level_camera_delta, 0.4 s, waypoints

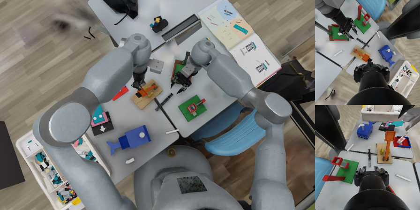R 90 1114 241, -35 87 -36, -71 0 71, 40. L -82 970 213, -6 96 -26, -24 -26 -94, 0. Camera 1165, 0 99 15, 100 0 0

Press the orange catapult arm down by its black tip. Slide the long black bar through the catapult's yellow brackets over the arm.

R500502501500500499499 L498500500500500501500
